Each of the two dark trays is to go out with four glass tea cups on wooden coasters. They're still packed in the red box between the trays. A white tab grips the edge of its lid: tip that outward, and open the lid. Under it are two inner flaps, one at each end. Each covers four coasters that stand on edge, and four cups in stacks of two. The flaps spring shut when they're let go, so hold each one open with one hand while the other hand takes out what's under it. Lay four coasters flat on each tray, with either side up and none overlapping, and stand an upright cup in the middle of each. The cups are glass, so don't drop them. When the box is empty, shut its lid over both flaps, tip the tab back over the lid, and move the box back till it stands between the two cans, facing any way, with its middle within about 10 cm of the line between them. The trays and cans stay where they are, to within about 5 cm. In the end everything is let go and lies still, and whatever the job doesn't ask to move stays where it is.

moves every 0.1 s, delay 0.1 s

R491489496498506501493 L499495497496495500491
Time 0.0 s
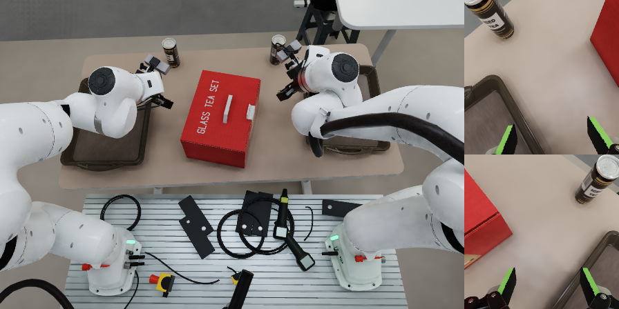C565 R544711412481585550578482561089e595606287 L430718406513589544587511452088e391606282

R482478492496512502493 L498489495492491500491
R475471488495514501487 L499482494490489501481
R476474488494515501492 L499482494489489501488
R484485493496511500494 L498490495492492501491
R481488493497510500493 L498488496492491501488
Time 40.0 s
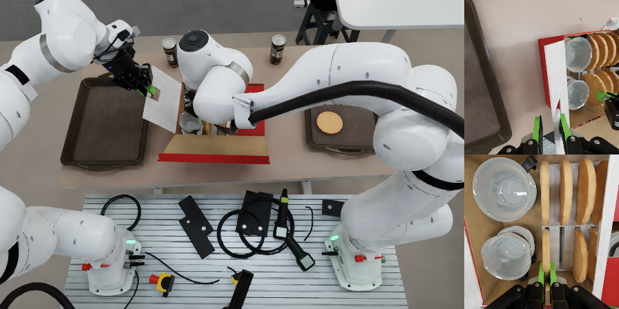C565 R475706376500600501600500496008e577613319 L431688390539592491592461497025e389606276

R505449499499500501493
R510454501498500502493
R521473501499499505493
R529489500500499507493
R536504502501499509493
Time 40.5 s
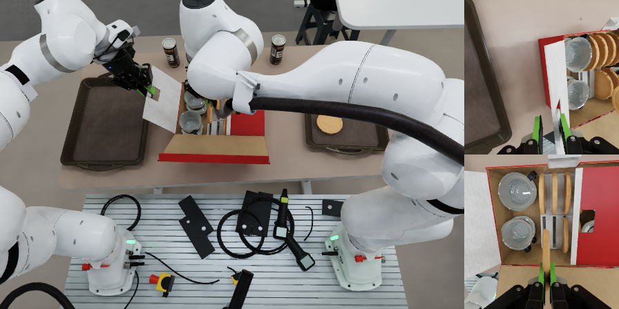C565 R480683377496600500600504496008e578609304 L431688390539592491592461497025e389606276

R534505500500499509493
R532505501500499509493
R533505502500499509493
R533505501500499509493
R533504501500499509493
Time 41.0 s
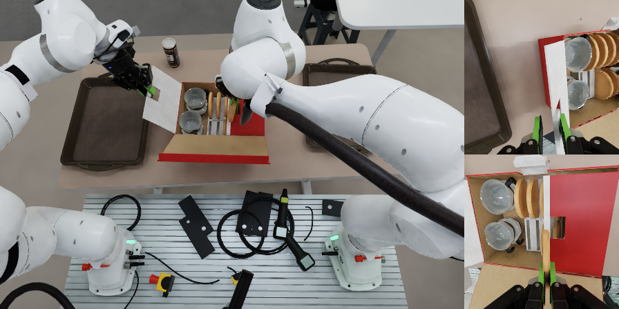C565 R498685378481598500598519497008e581608281 L431688390539592491592461497025e389606276

R532504501501498509493
R532505501501498509493
R533504501500499509493
R533503501500499509493
R533504501500499509493
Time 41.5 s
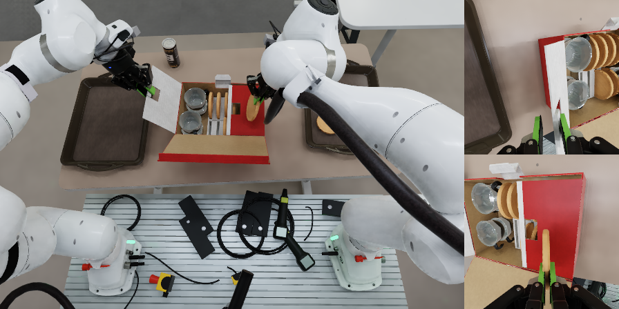C565 R515687380466594499594534499008e586609271 L431688390539592491592461497025e389606276

R533504500500499509493
R532504501500499509493
R532504501500499508493
R532506501501499507493
R532506501501499507493
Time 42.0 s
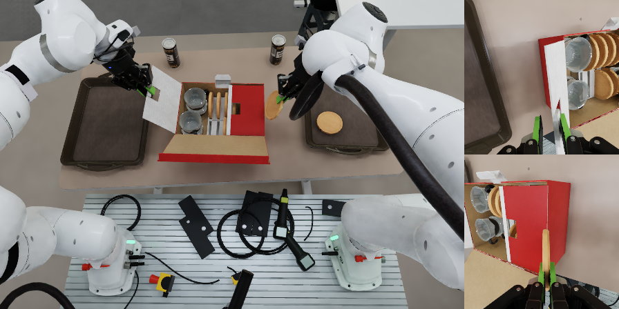C565 R533689382453588498588547500008e591609267 L431688390539592491592461497025e389606276

R532507501500499507493
R533508501500499506493
R532509502500499505493
R532510502500499505493
R532510502500499505493
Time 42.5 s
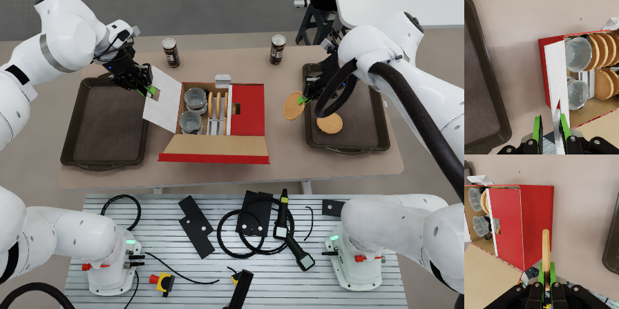C565 R550693383444583498583556501008e594609267 L431688390539592491592461497025e389606276

R533511503500500504493
R532511502500500504493
R531511502500499504493
R532511502500499504493
R533511503500499504493
